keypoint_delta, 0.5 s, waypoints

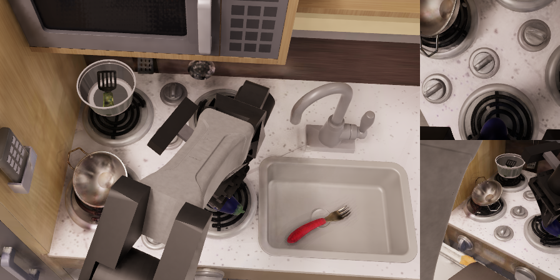R 14 819 334, -30 94 15, 55 4 84, 31. Camera 870, 0 88 47, 100 0 0

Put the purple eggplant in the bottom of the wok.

R443449479500493557510491522
